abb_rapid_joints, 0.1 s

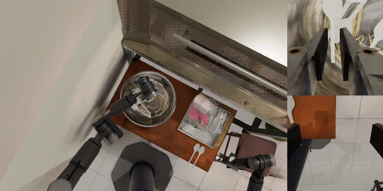R joints -45 71 64 -91 46 134 36, 422 -289 128, -21 0 -98, -1 -100 0, 72. L joints -135 -92 119 -73 -17 115 -14, 598 327 104, 0 6 -100, -27 -96 -6, 14. Camera 453 240 1517, 8 3 -100, 46 -89 1
T_ROB_R: MoveAbsJ [-44.9,71.2,64.0,-91.0,46.4,133.6,35.7], vmax, fine, tool0;
T_ROB_R: g_MoveTo 72.3;
T_ROB_L: MoveAbsJ [-134.9,-92.3,118.9,-73.0,-16.8,115.2,-13.9], vmax, fine, tool0;
T_ROB_L: g_MoveTo 13.6;

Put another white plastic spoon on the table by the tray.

T_ROB_R: g_MoveTo 74.6;
T_ROB_L: MoveAbsJ [-133.0,-91.7,119.7,-75.3,-16.2,115.9,-14.5], vmax, fine, tool0;
T_ROB_L: g_MoveTo 13.3;
